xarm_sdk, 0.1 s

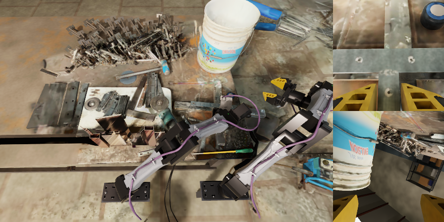R 415 -445 187, 69 67 -27, -72 61 -31, 61. L 377 -242 41, 71 -7 -70, -12 -99 -2, 21. Camera -41 41 810, 48 -1 -88, -1 -100 0
right.set_servo_cartesian([414.9, -445.2, 186.8, -130.8, 65.5, -83.9])
right.set_gripper_position(561)
left.set_servo_cartesian([376.5, -242.5, 40.9, -178.5, -45.8, -7.8])
left.set_gripper_position(188)

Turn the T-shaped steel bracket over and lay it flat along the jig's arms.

right.set_servo_cartesian([414.3, -444.4, 186.8, -131.7, 65.9, -84.7])
right.set_gripper_position(565)
left.set_servo_cartesian([376.5, -244.8, 37.4, -177.6, -45.6, -8.4])
left.set_gripper_position(0)
